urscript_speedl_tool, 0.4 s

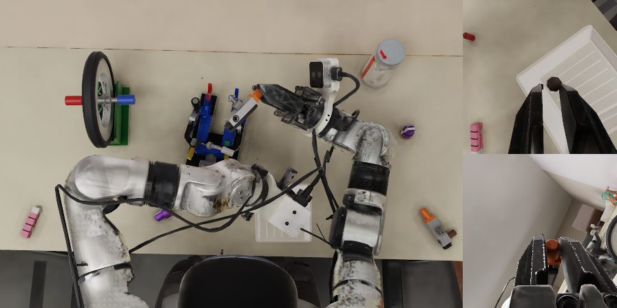R 44 704 274, -84 -49 24, -39 84 37, 12. L 98 853 133, 58 82 -1, -54 36 -76, 10. Camera 938, 0 97 25, 100 0 0

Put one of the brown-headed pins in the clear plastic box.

speedl(in_tool([0.000, 0.000, 0.000, 0.00, 0.00, 0.00]), a=5) # right
rq_move(255) # right
speedl(in_tool([-0.017, 0.013, 0.029, 0.00, 0.00, 0.00]), a=5) # left
rq_move(255) # left
